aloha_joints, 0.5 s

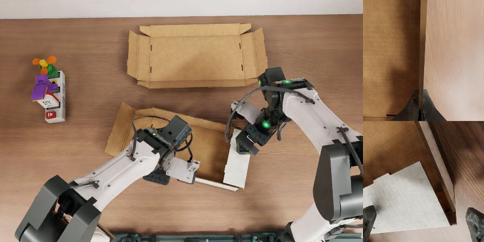R joints 9 104 70 -62 -17 -40, 282 -157 61, -17 28 -95, 71 -64 -31, 94. L joints -37 91 52 -50 -1 67, 203 96 39, 0 1 -100, -97 25 0, 3. Camera 33 30 886, 35 1 -94, -1 -100 -1
[-0.643, 1.581, 0.903, -0.874, -0.019, 1.165, 0.03, 0.154, 1.820, 1.215, -1.086, -0.303, -0.698, 0.99]

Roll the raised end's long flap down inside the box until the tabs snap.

[-0.641, 1.605, 0.896, -0.862, -0.021, 1.132, 0.00, 0.140, 1.815, 1.219, -1.088, -0.297, -0.262, 0.53]
